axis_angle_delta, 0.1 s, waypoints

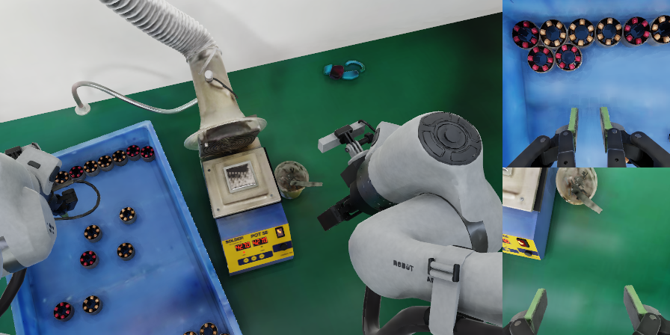R 459 -223 173, 23 5 -97, 25 -97 1, 90. L 667 333 46, 26 3 -96, 17 -99 1, 30. Camera 184 39 893, 49 -14 -86, -28 -96 0

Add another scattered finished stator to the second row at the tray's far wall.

right position: 0.0 0.0 0.0; rotation: 0.65 0.58 -0.49 0.3; gripper: 9.0
left position: -8.1 -4.1 1.5; rotation: 0.02 1.00 -0.02 3.5; gripper: 6.0
